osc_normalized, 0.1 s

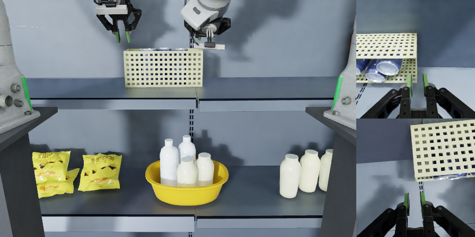R 399 -73 540, 87 4 -50, -3 100 3, 25. L 410 185 535, 41 -1 -91, -4 100 -3, 25. Camera -573 -1 565, 96 1 -29, 1 -100 0

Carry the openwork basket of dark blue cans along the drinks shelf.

[0.026, 0.001, -0.017, 0.000, 0.000, 0.000, 0.42, 0.013, -0.002, -0.022, 0.000, 0.000, 0.000, 0.43]
